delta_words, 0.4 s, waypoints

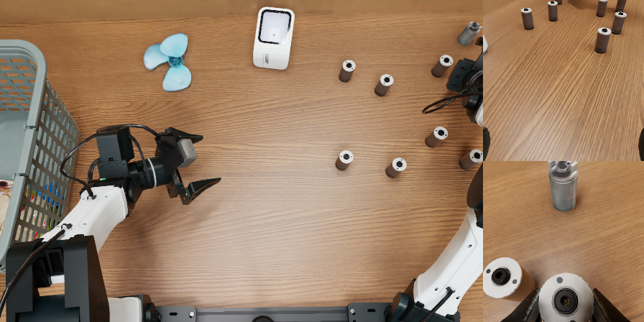R 493 834 509, 25 65 72, 94 2 -34, 30. L -99 776 277, 86 36 35, 38 -2 -92, 94. Camera 902, -3 94 33, 100 4 0

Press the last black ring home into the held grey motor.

R right 6 down 25 near 9 tipnear 3 cw 2 close 11 L tipaway 0 open 1
